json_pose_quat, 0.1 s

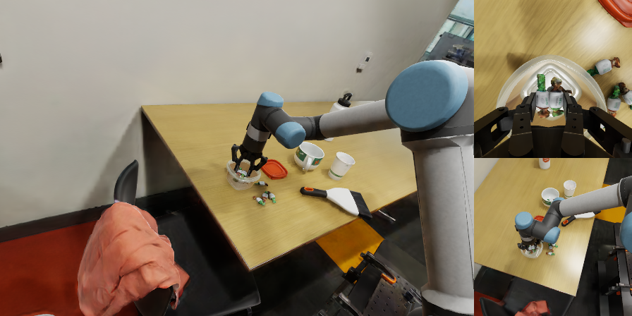R 691 -92 61, 0 0 -100, -89 -46 0, 34. Camera 296 644 661, 42 -71 -56, -71 -64 29
{"arm": {"position": [0.691, -0.092, 0.061], "rotation": [0.002, -0.854, 0.521, -0.001], "gripper": 0.034}}

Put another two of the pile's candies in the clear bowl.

{"arm": {"position": [0.687, -0.090, 0.067], "rotation": [0.000, -0.854, 0.521, 0.000], "gripper": 0.045}}
